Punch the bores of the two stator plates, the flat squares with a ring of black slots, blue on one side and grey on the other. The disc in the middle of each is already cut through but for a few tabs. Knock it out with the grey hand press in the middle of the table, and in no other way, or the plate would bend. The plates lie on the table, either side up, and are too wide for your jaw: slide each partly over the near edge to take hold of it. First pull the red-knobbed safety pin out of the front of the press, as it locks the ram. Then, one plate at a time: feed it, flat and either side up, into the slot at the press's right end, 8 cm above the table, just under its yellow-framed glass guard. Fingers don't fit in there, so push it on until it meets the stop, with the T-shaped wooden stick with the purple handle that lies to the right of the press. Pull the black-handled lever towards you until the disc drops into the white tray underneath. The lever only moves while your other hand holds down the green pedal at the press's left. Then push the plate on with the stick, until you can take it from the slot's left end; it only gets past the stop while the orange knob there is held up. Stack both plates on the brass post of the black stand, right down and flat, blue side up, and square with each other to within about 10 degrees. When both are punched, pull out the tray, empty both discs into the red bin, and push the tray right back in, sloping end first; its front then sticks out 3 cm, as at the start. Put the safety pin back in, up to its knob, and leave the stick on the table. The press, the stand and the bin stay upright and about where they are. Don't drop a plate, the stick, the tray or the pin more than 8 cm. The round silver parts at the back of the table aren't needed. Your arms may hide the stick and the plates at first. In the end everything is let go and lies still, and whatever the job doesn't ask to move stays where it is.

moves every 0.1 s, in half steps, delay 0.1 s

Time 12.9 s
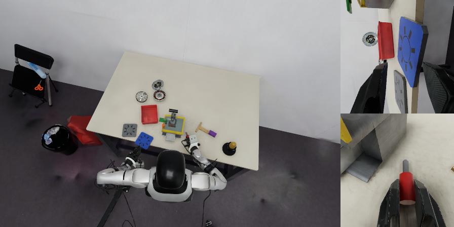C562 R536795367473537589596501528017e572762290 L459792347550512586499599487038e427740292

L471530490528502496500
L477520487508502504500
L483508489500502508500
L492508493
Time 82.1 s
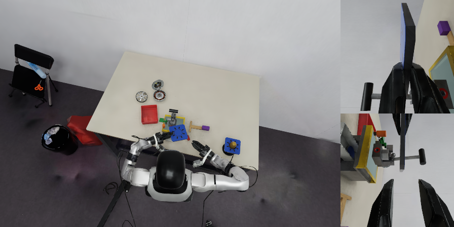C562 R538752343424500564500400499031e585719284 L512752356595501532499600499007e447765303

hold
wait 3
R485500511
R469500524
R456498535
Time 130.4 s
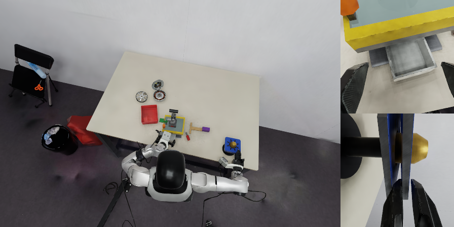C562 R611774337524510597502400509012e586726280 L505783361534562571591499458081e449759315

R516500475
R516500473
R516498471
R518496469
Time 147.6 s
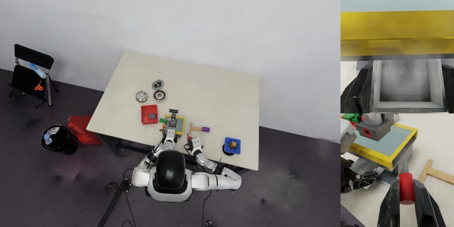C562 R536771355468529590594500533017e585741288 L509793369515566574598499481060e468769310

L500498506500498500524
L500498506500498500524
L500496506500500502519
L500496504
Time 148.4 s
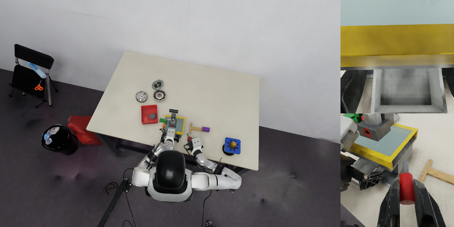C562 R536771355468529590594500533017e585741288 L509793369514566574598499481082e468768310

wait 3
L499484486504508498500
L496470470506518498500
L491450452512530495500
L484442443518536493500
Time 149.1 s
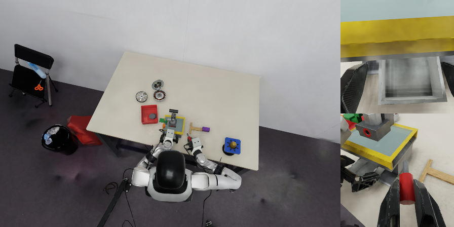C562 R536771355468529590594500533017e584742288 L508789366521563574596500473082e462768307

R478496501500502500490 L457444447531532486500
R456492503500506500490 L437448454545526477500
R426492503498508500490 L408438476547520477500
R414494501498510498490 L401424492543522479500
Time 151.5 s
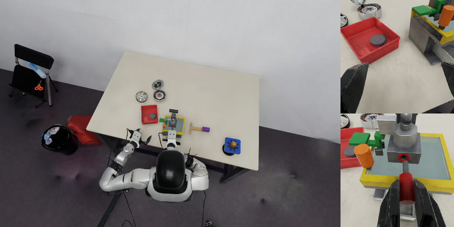C562 R509771366507535593600500492017e547767309 L469770365553533578583500445082e428745286

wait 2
R500500504
R500500506
R502500508
R502502508e487510487
R502502508e483512483
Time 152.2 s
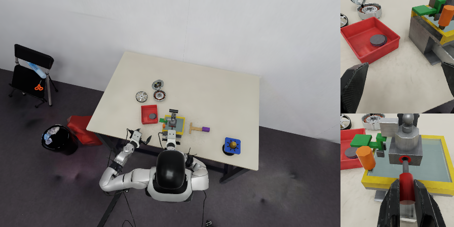C562 R509770366506535594600500493017e547767309 L469770365553533578583500445082e428745286

R507502510
R509502511
R507504510
R504502508e485508489
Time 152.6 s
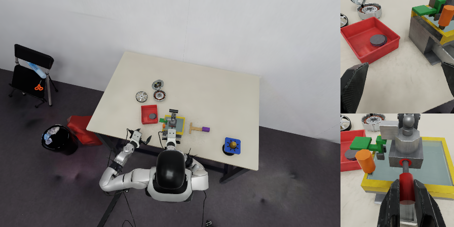C562 R509770368507534594600500492017e545769308 L469770365553533578583500445082e428745286

R502502508e483508487
R506502508
R504500506
hold
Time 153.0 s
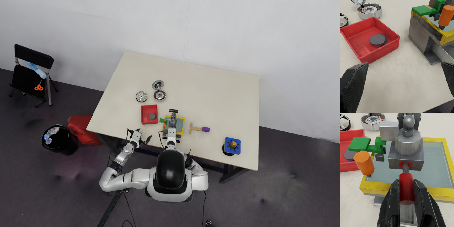C562 R509771369507535593600500493017e543769307 L469770365553533578583500445082e428745286

hold
hold
R502500508500504502490
R503502514500506502490
R503500520500508500490
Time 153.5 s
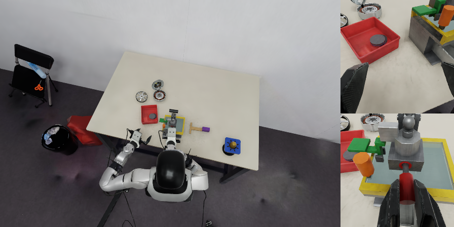C562 R509771369508535593600500492017e543769307 L469770365553533578583500445082e428745286

R503500520500508500490
R503500520500506500490e480500501
R503500520500506500490e480500499
R505500514
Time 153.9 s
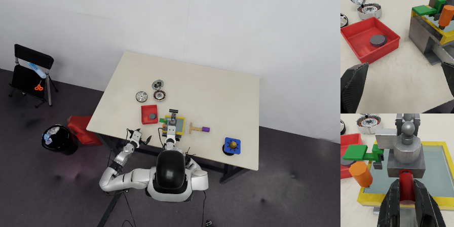C562 R509771373512535593599500487017e540769308 L469770365553533578583500445082e428745286

R504500508
R502500504500500500520
R502500504500500500520
R502500502500500500515
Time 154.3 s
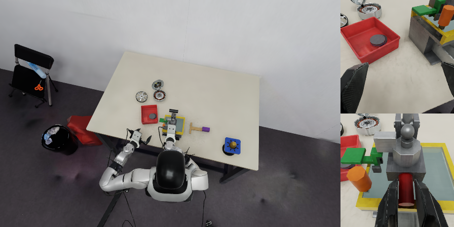C562 R510771374513535593599500486026e539769308 L469770365553533578583500445082e428745286

hold
hold
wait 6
R499482486504488500500
R498464470508474500500
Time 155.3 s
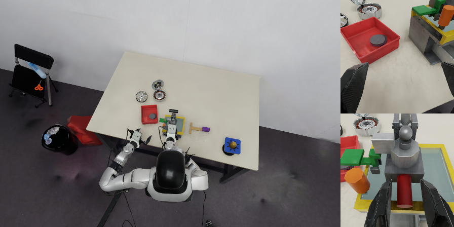C562 R510770374513534593599500487035e540769308 L469770365553533578583500445082e428745286

R519450455508466500508
R537446446506464500508
R575468443502470500511
R597490442500476502507
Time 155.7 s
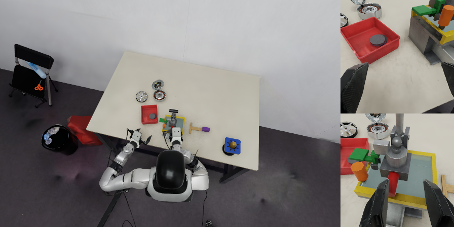C562 R516763367496531595600499505044e551768303 L469770365553533578583500445082e428745286

R617520443498480502500
R619530445502482504500
R609518455504482504500
R596494468512482503500
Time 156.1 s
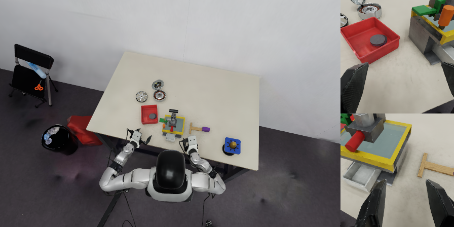C562 R538772353481538590598501520049e572761281 L469770365553533578583500445082e428745286

R560482490512488501500
R534480504510496499500
R512484507508500498500
R512496501
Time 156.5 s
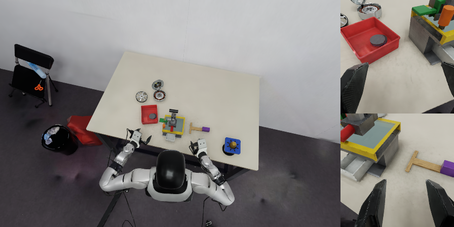C562 R544770352475533591597502526049e577754270 L469770365553533578583500445082e428745286

R510500499
R510502499
R510500499
R506500500
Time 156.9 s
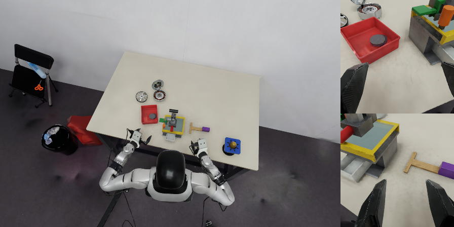C562 R545770352476533591597501525049e577754270 L469770365553533578583500445082e428745286

hold
hold
hold
hold
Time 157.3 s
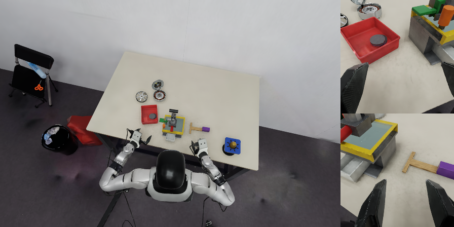C562 R546770352477533591597500525049e577753270 L469770365553533578583500445082e428745286

hold
hold
hold
hold
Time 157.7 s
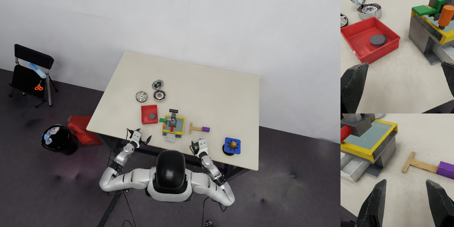C562 R546770352477533591597500525049e577753270 L469770365553533578583500445082e428745286

hold
hold
hold
hold
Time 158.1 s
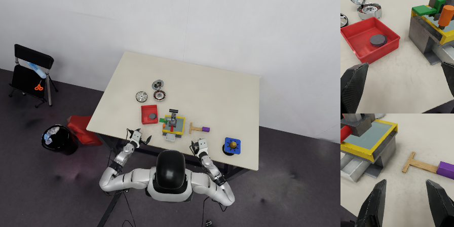C562 R546770352477533591597500525049e577753270 L469770365553533578583500445082e428745286

hold
hold
hold
hold
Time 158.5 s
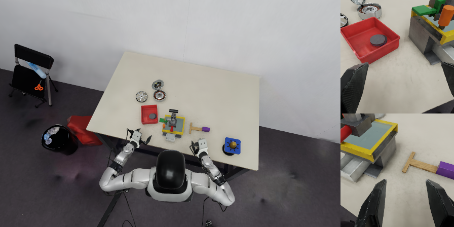C562 R546770352477533591597500525049e577753270 L469770365553533578583500445082e428745286

done
